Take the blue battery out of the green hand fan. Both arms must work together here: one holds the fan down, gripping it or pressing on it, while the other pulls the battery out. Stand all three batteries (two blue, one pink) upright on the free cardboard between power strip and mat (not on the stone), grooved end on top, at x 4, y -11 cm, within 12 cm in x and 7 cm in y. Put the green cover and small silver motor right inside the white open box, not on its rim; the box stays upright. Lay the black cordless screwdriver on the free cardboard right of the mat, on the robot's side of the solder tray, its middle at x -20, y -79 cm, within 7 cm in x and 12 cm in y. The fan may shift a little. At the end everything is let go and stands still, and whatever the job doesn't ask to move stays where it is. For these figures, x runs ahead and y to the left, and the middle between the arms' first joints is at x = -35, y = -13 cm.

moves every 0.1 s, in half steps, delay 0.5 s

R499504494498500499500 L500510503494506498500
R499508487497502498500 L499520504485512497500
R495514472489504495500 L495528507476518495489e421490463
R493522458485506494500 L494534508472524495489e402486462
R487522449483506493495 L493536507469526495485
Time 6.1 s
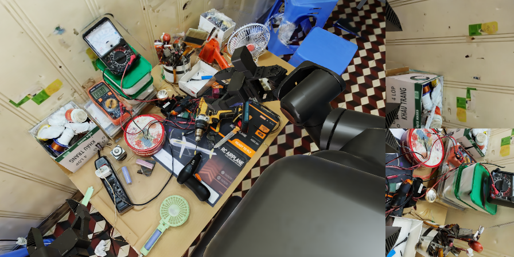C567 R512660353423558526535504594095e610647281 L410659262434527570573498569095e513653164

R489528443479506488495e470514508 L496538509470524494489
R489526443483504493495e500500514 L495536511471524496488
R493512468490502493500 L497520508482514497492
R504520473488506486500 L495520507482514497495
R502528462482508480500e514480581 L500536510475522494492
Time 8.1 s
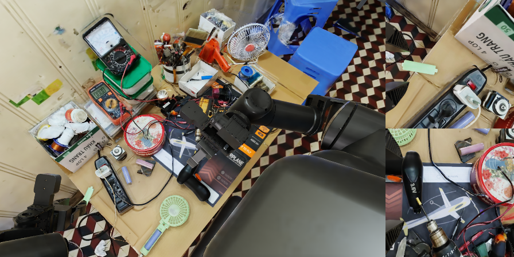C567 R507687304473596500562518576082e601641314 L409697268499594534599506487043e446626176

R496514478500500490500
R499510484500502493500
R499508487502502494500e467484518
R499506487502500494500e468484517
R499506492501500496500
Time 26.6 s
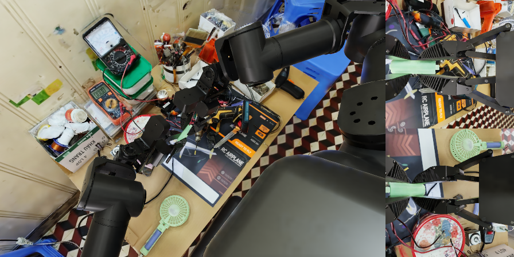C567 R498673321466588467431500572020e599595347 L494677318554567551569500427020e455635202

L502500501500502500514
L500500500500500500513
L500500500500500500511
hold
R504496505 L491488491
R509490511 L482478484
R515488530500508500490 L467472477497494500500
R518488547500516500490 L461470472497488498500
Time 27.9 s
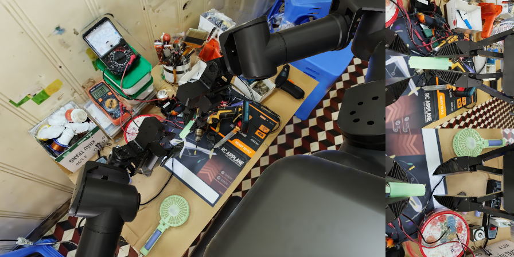C567 R501671327464588469434500575020e602592347 L491673314554567551570498429032e454634199

R512516563498534499490 L487518493488464489500
R511516560498534499490 L487516493491464489500
R512516563500536500490 L486518492491464489500
R510514561500536500490 L486520492488464489500
R510514561500536500490 L486520492488464489500
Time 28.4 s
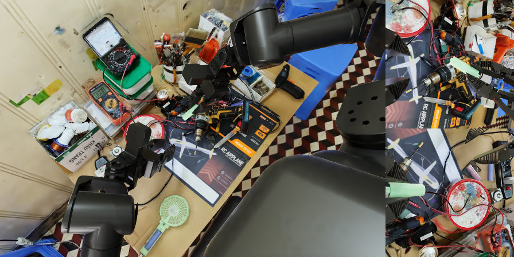C567 R504673343456588481460499591020e606588345 L484676311541569559588487454032e459640195

R510514561498534499490 L483518493491464489500e560524513
R511516560498534499490 L484520491491464489500e531512505
R510516561500536500490 L480522490488462489500
R509516560500536500490 L475524490488462489500
R509514560500534500490 L480524490488462489500
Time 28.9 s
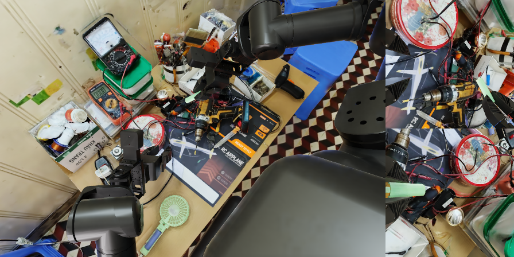C567 R506677359453588496491499600020e607587345 L479681309527573563596476487032e473649197

R509514560499534502490 L483524490487462488500
R509514560499536502490 L485524490488464486505
R509516560500536500490 L484526488489464487505
R507516559500534500490e484532501 L481528489488464489500
R508514555497532500490e486532500 L487524491490468490500e505504489
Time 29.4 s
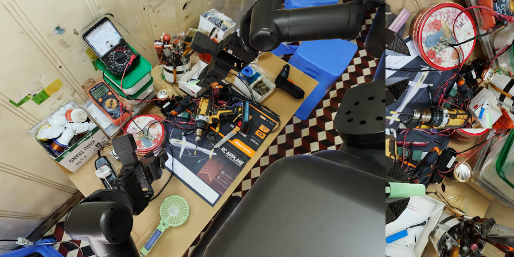C567 R509681375455588512524499597020e606589346 L474686307511577563593469522032e484652200

R507510532497520500490 L495516494492480494500
R504506522500514500490 L491520491490478493500
R500506520499514502490 L487520493490468490500e506502492
R501504513499508502490 L487524491490466490500
R499502504 L488524489489470492500
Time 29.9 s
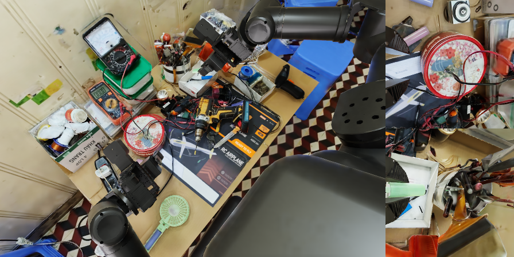C567 R512684391460588526553499585020e603594346 L469691305499583556577465554037e491654201

L495516494492478494500e495500494
L497512498493484495500e489500492
L492512494495484497500
L491510496495484497500
L493510495493486495500e488498496
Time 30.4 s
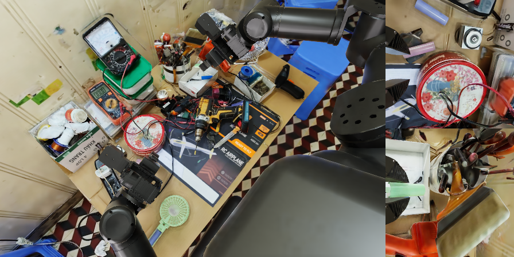C567 R513686397463588529562500578020e601597346 L465696303491588547557466575037e493655200

L495506497495490497500e474498489
L492508494496490499500
L493508495497488498500
L497506498497492498500e491498496
L498504499e486498495
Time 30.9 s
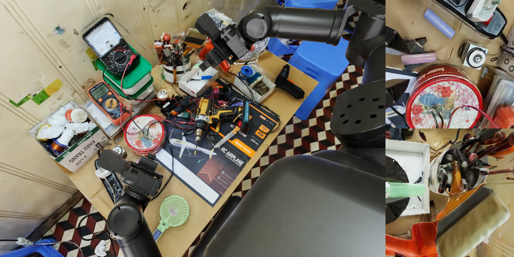C567 R513686397463588529563500578020e601597346 L464699302488590541542467585037e494655199

hold
hold
hold
R501514498 L497510500
R501528498500502500490 L498518503
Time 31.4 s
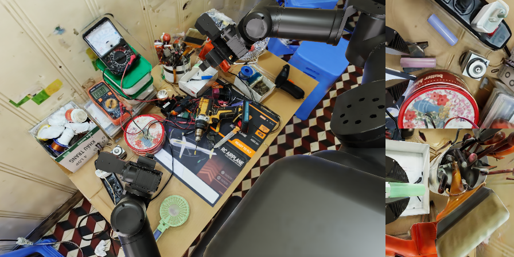C567 R513686397463588529563500578020e601597346 L463700301487592537534469589037e491654198

R502546497 L497530505
R503550500 L497534508e465492490
R502544497 L498530503500498500500e458492487
R501534498 L496520502
R501530498 L500514503
R503526500 L499512502
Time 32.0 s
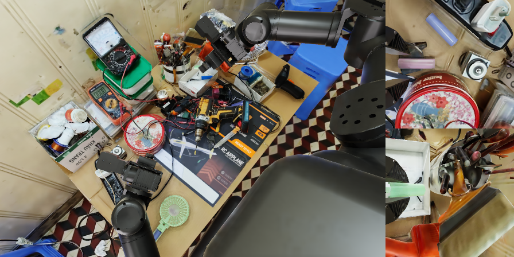C567 R512689397463588530563500578020e600599346 L462703302487592537534469589037e489654198

R503520500 L499508502e469490495
R502516501 L499506502e462488495
R500514500 L496506502
R500510500 L500504503
R501510498 L500504500
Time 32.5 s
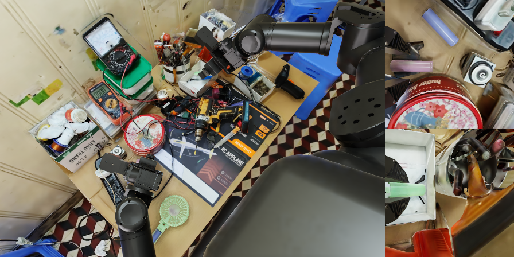C567 R512699397463588530563500577020e598603345 L462709302486592537534469589037e484653197

R500512500 L499502502e477492498
R501514498 L499504502e472490497
R500508500500500500514 L497502500499500502464
R502502501500500500512 L502500501500500500464
R500500500500500500510 L500500500500500500474
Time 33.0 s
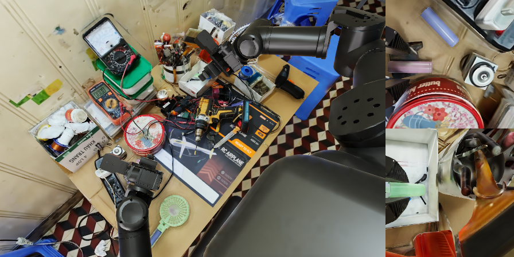C567 R513702397463588530563500577020e597605345 L462710303486592537534469589037e480652196

L500500500500500500484
L500500500500500500484
L500500500500500500484
hold
hold
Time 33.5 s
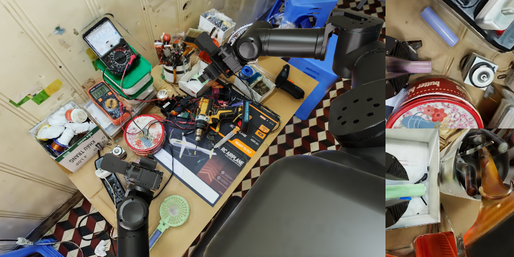C567 R513704397464588530564500577029e597606345 L462711303486592537533469589018e477650196

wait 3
R504480498 L502486497
R507460493 L503472495
R507428480 L504454491504506505490
R503408465499496502500 L505446486507510510490e476492468
R490420456497492505500 L507460487510512514490e477492464
R480442452494490505500 L507478493510514517490
R478450448494490505500 L509486491510516517490
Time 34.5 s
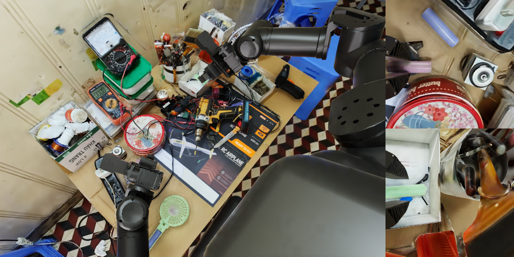C567 R513701396464588530564500577031e598604345 L462709302486592537533469589018e476650195

R485464472498494503500 L507492493507510510490
R482470467498494503500 L507492493507510510490
R477466449494492505500 L507488490510514517490
R476464448494490505500 L508488489510516517490
R476472448494488505500 L513486489512518518490
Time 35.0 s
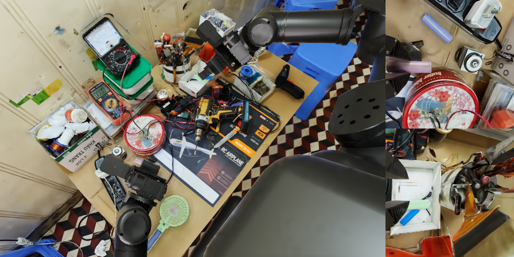C567 R512684386460588525560505580031e605594345 L463700300480587545545468583018e472649188

R471476440493486507500 L510482485514520525490
R481486462494492505500 L511490488508514516490
R482492463494492505500 L513490489510514514490
R476494448491488506500 L510482490515520523490
R471496437490484507505 L513484482514524525490
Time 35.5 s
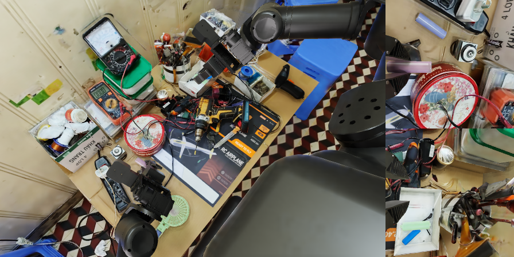C567 R507676375455588518554511583031e607590345 L464697298474580555559468574018e471648180

R471496437490484507505 L514482483515524523490
R473496439491486509500 L512480484517522524490
R474496437490486507500 L514484483516522526490
R476500437490486507500 L516484484514522525490
R474498437490486507500e492530497 L514484483514522525490
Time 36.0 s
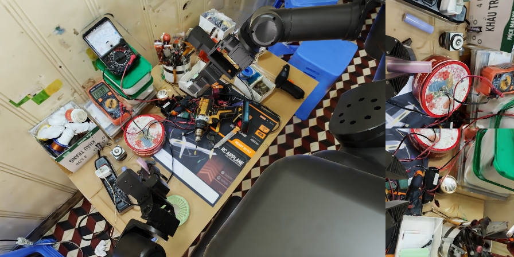C567 R501673362450586506545520587032e607590345 L465693296470566568576474559018e468645170

R474498437490486507500e490534497 L514482483514522525490
R474498437490486507500 L513486482515522523490
R475498438490486507500 L509490487512516518490e506490475
R474498437490486507500 L505498489506510512490e507496483
R475498438490486507500 L503496495504504505490
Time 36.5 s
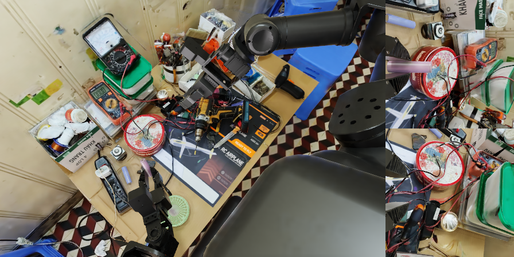C567 R494672346443582492532531590036e605593345 L468687292472548583592487538018e466640159

R474496437490484507500 L498500496
R473496439490486507500
R473496439490486507500
R474498440491486509500
R474496440491486509500
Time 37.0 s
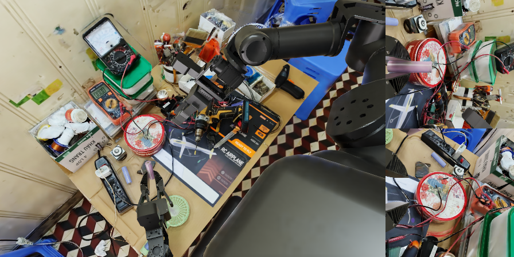C567 R488672330440577477519541589036e602600345 L470684289479534591597499523018e465636154

R474496437490486507505
R473496439490486507505e472542487
R472502446490486507500e470544486
R472506450490488507500
R475514460495494504500
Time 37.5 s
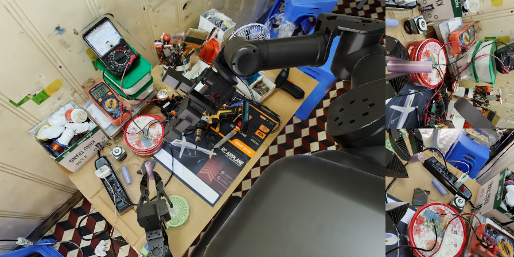C567 R481671315438570463504550587036e597608344 L470684289478534591597500523018e465636153

R477516467
R482510480
R485510487
R484514491
R485514490
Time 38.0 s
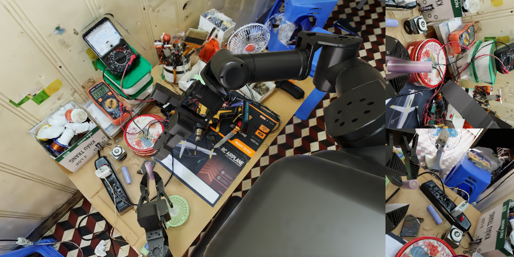C567 R474671300439562450491557582040e590617342 L470684289478534591597500523018e465636153

R489510492
R492508494
R494504498
R494504498
R491506496
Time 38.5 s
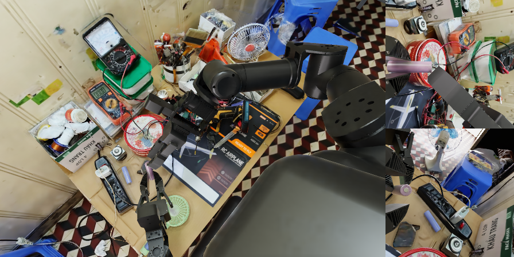C567 R470675295439562450490557582040e585622340 L470684289478534591597500523018e465636153

R491508496
R492506497
R496502499500498500460
R497500500499498502460
R498500503500500500470
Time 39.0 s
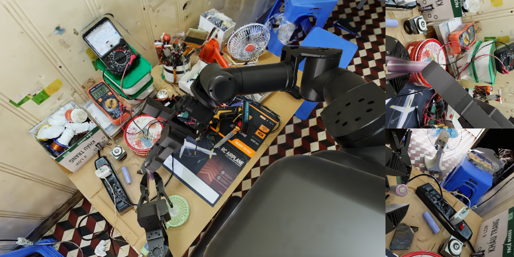C567 R468676293439562450490557582040e583624339 L470684289478534591597500523018e465636153

R500500500500500500483
R500500500500500500482
R500500500500500500482
hold
hold
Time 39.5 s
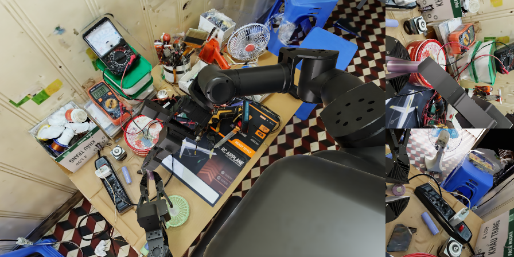C567 R467677293440561449490557581018e582625338 L470684289478534591597500523018e465636153

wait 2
L500500500500500500521
L500500500500500500521
L500500500500500500519
L500500500500500500508
L503494485
L506490470
R501506498506500502490 L507486456497500500500
R503512500512500504490 L510484448496500499500
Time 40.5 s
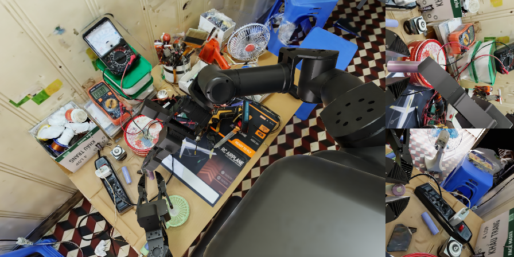C567 R467677293440561449490557581018e582625338 L470684289478534591597500523033e465636153

R508522496523500506490 L502484450481494499500
R511532495531500508490 L495486455470488498500
R513534485534498507490 L489470467468488500500
R512534487534498507490 L483472468466488500500
R513532485533498509490 L481470472467488501500
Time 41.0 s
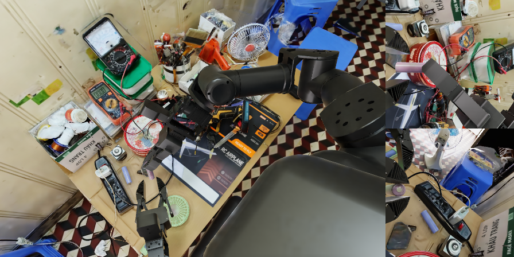C567 R467678293439562451489554583018e583625338 L471681283478535591597500523038e464632149

R513534485533498509490 L480470473467490501500
R512536484531498508490 L482474480474492501500
R510536485530498506490 L481476489480492503500e490516535
R509534487518498503490 L491488496490496500500e499514522
R505528489 L492492504
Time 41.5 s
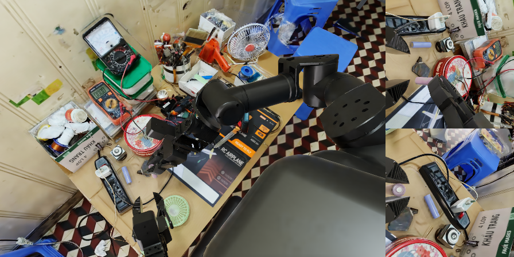C567 R469686293434570472487526596018e585627336 L469679270470561573594506533038e459626147

R501524498503500502490e506514485 L496500499
R501518498e507512487
R502516497
R500512500
R501514498
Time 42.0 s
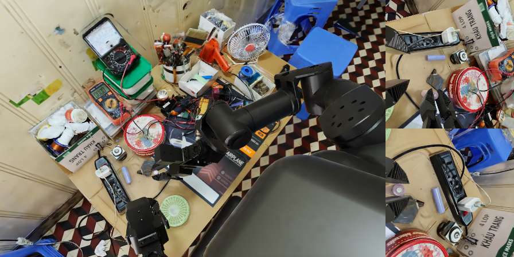C567 R471695291430571489485502599018e587631332 L467675266467574559592512537038e456628154

R501512498
R501512498
R501510498
R501508498
R501504498
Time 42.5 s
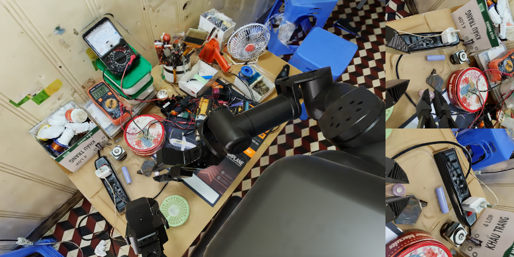C567 R471699291430570490486500599018e587633330 L466674266467574559592512537038e456628154

hold
hold
hold
R501502498501500498520
R500500500501500498520
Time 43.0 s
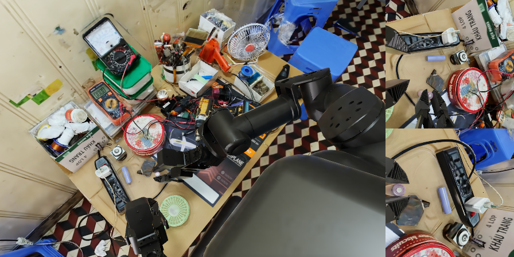C567 R471701291430570490486500599018e587634329 L466675266467574559592512537038e456628154

R500500500500500500518
R499496502500500500508
R505484503 L495506507497498500500
R509470504 L491514513494498501500
R510448510499502502500 L486522527488496499500
R516434512496500499500 L480530532484494498500
R510450510 L485518528490496500500
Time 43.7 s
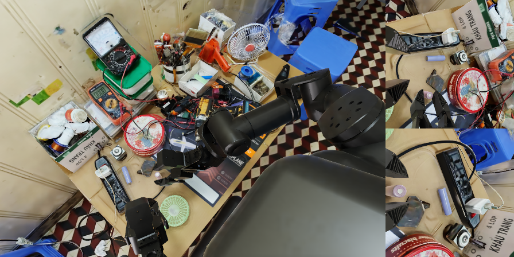C567 R471702291430570489485500599036e588633330 L466675266467574559592512537038e456629155

R498456523488500499500 L483522527488496499500
R500454532475500494500 L480532535484494498500
R490448555470502494500 L471536541481494499495
R489454556467502494500e503472520 L474538540480494498495
R487458560469504492500e498478516 L471536541480492500495
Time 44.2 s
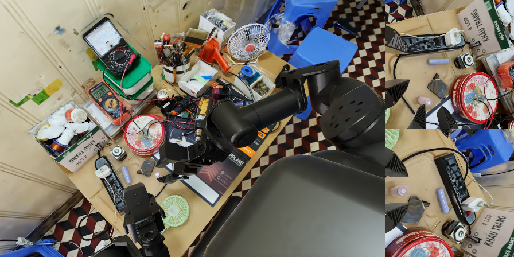C567 R475692292431571488485503599038e590629333 L462680270464579550591516539038e455633165

R488458558467504491500 L474538540481494499500
R487458557469502492500 L474536540481494499500e486482578
R487464552473502493500 L474530536483494500500e483476572
R490474537481502496500 L481518526489496502500
R494484523490502497500 L486516520490496500500
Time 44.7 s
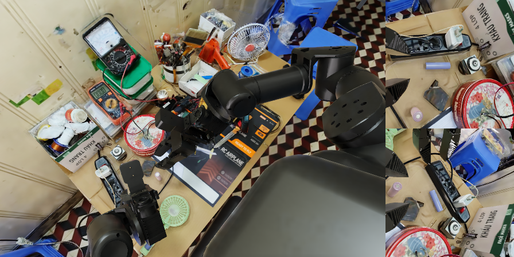C567 R474680299435569468485530594038e592621339 L456689278463586534588522541034e454636182

R496490512492502497500 L489518519491496499500
R496490509493500500500 L489514519493498500500e486474537
R497492508 L492512514493498500500e482470532
R497494508498500499500 L491506513494498501500
R498494506 L496504512
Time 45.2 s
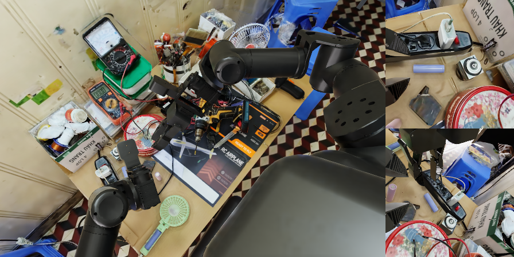C567 R473672310439563452489553584038e588617342 L450697285462590520586527542033e453634198

R498496503 L497504510497500500500
L499506509496500499500e489476522
L497506510e485472524
L490504510496500502500
L498502506
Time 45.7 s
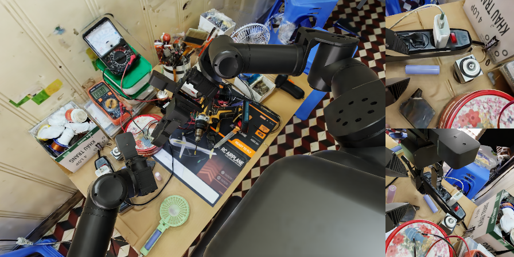C567 R472671312440562450490556582038e587617343 L448700288462591513585530543033e451630206

L504500505
hold
L503498502
L503498502
L503498502
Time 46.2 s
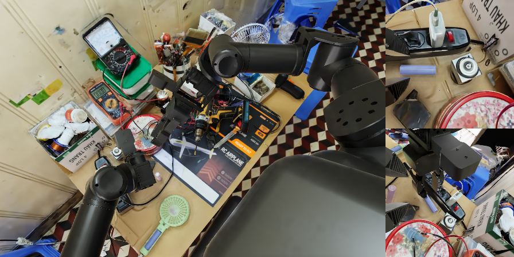C567 R472671312440562450490556582038e587617343 L447702290462592510585531543033e450626210

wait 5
L499508502
L496518502
L493528500
L493530500
L496528499e495492507
L497522498e494488505
L491514499
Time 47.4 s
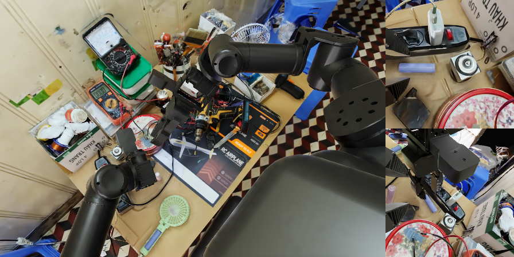C567 R472670312440562450490556582038e587617343 L447703291462592510585531542033e450626211

L493514500
L494514501
L496514499
L497512498
L498510499
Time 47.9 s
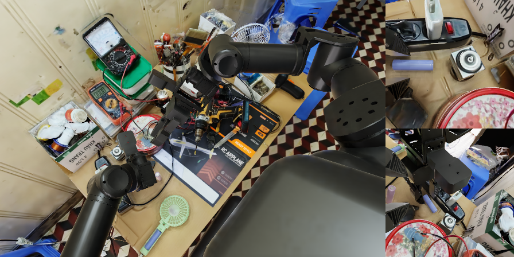C567 R472670312440562450490556582038e587617343 L446709291462592510585531542033e450625212

L500508500500500500468
L500504497500500500468
L500504497500500500478
L500504497500500500483
L500504497500500500483
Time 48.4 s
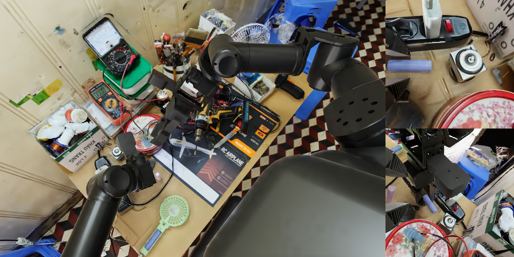C567 R472670312440562450490556582038e587617343 L445711291462592510585531542033e450625213

L500504497500500500483
L500502497
L500502497
L500502497
L500502497
L500502497
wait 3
R497500498 L503482495
R495500494498500499500 L508460496
